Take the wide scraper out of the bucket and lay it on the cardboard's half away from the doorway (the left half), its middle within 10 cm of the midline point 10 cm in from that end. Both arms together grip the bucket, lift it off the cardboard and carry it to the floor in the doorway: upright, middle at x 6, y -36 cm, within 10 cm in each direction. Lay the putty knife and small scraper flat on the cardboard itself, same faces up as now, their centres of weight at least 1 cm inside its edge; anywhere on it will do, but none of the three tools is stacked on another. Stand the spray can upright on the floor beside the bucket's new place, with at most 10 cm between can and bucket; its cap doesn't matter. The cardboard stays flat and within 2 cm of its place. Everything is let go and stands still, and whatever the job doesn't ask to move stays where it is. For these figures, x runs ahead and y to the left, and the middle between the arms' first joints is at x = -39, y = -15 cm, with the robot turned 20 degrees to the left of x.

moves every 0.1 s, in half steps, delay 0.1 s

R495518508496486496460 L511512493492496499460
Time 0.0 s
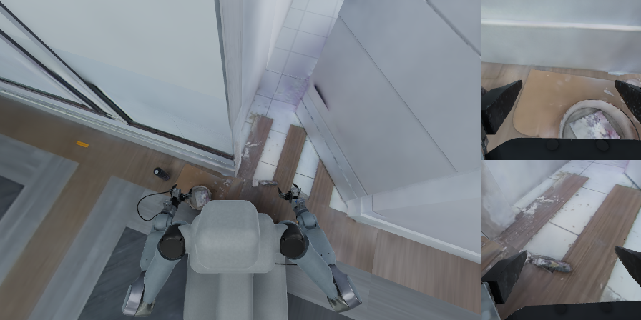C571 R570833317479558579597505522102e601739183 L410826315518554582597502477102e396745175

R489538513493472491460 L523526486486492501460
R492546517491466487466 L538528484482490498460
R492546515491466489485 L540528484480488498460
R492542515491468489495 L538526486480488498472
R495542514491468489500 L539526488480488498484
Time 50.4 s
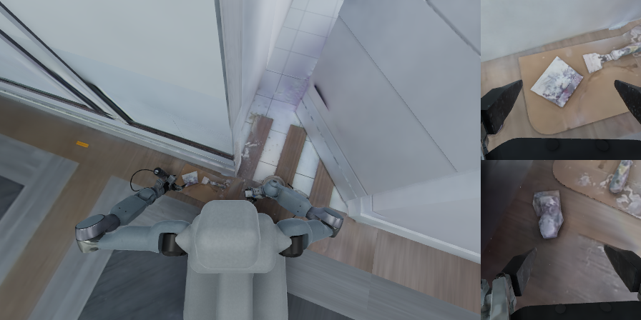C571 R506866298448585495493501600081e608762251 L399842326540575553579500439101e351712240

R470508481500496498500 L418494514498486504500
R472512479500494496500 L420494514500486502500
R470512481500494496500 L418494516500486502500
R472514483 L418494514500486504500
R476516484500496498500 L418494516500486504500
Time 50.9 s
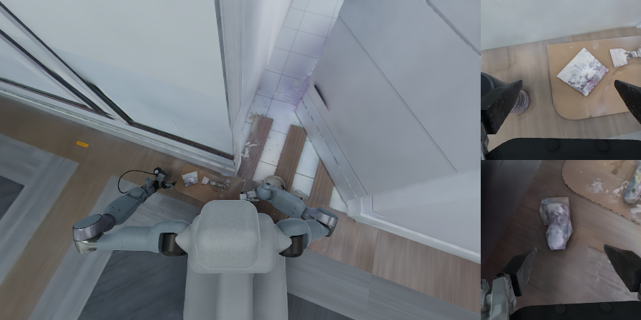C571 R498869293451587493489501599081e603767252 L379841330532576556587500451101e351710240

R479522486500496496500 L420494514500488502500
R477522486500496496500 L418492516500488502500
R487514493 L448494513500492502500
R490512495500498498500 L455496512500492502500
R492516495 L457498510500492500500
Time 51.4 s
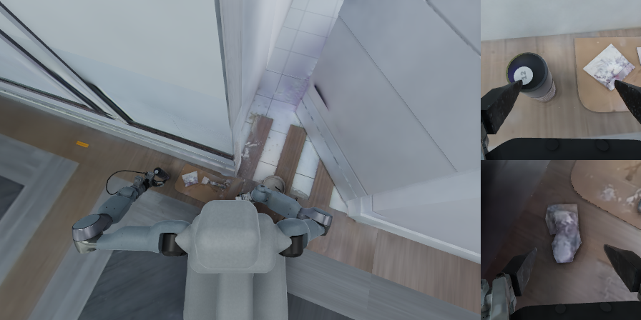C571 R493873289453588492486501599081e599770253 L363840333526577558591501459101e351709240

R487516493500498498500 L449496511500492502500
R494510497 L467496509
R498504500 L473496507
R502502502 L475498506500496500500
R502502502 L471498507
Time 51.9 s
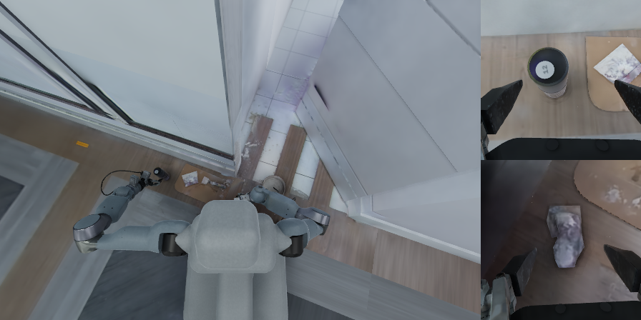C571 R491875288454588492485501599081e597772253 L356840334523577559593501462101e351711240

L477498508500496502500
Re495506489 L479498506
Re495506489 L481498506500496500500
L481498506
L481498506
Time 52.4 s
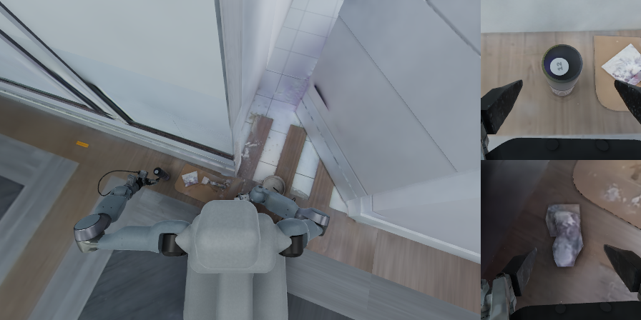C571 R492875288454588492485501599081e597772252 L351840335521578559594501465101e351712240

L485498505
L492498503
L496498502
hold
hold
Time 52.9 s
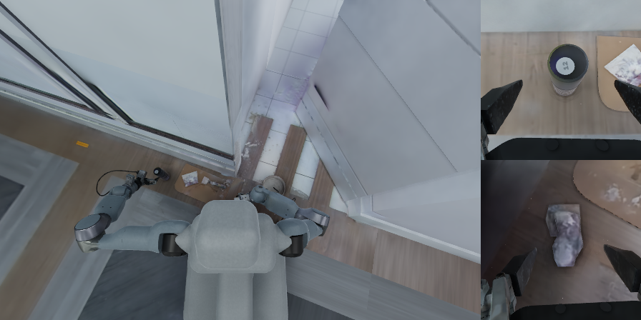C571 R492875288454588492485501599081e597772252 L349840336521577560594501465101e351713240

hold
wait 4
R496514500 L505524509
R492528499 L508548517
R492538497 L514562523
R492540495498498500500 L506560525
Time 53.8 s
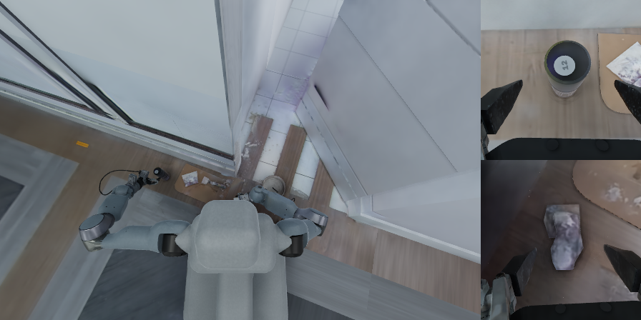C571 R490877289454588492485501599081e595774252 L350844337521578559594501465101e352718240

R492542495 L503558526
R492542497 L503560526
R494536499 L504556524
R494532497 L504554520
R498518500500500498460 L499532510500496502460
